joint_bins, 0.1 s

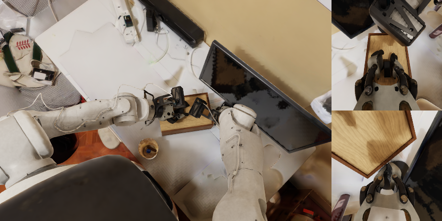R joints 0 -102 -47 -38 -35 -37 7, 522 86 57, 17 35 -92, 86 41 31, 0. L joints 96 -62 -72 -107 68 -7 -22, 422 165 90, 76 -43 -49, -49 -87 0, 17. Camera 200 -2 1041, 17 22 -96, 79 -61 0

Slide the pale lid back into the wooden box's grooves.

128 128 128 128 128 128 128 0 127 127 128 129 128 128 128 21
